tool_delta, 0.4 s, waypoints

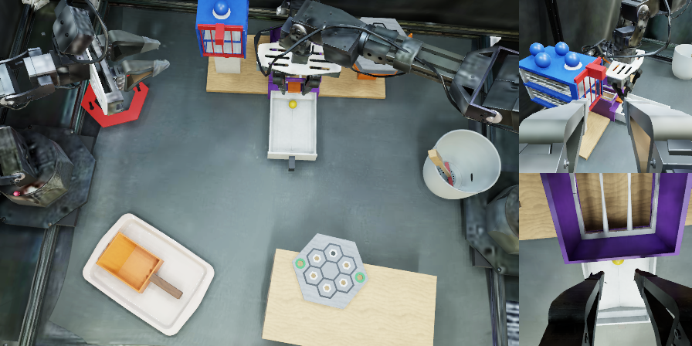R 81 837 431, -1 100 1, 99 1 -10, 28. L -151 646 393, 87 27 40, 42 0 -91, 29. Camera 916, 1 96 30, 100 -1 0

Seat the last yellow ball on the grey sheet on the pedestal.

R493502516499554497499 L500500500500500500501
